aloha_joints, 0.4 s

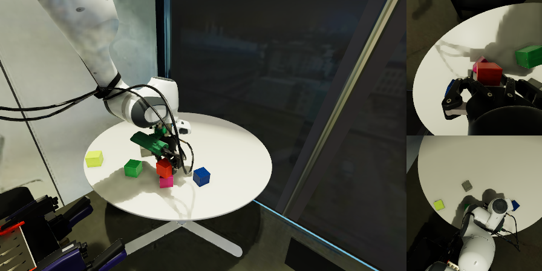R joints -3 30 1 -126 -3 156 -4, 553 -15 70, -1 1 -100, -10 100 1, 75. Camera 212 -416 509, 72 51 -47, 61 -78 9
[-0.047, 0.531, 0.020, -2.194, -0.047, 2.722, -0.064, 0.85]

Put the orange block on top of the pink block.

[-0.047, 0.518, 0.019, -2.197, -0.047, 2.715, -0.064, 0.85]
